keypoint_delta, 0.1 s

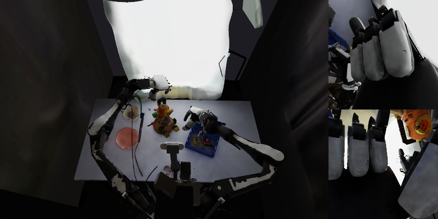R 109 1008 531, -84 53 -5, -15 -32 -94, 60, tips 31 117 77, 34 32 83, 22 77 10, 38 76 -3, 52 74 -17. L -43 934 690, 21 93 -29, 83 -2 55, 70, tips 29 -116 77, 31 -21 80, 21 -71 12, 36 -70 -1, 51 -70 -13. Camera 1200, -1 85 53, 100 2 0

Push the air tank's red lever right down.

R500500500501502506499498494t500499500i500501500 L474523516507494494527490482t500500500i500500500
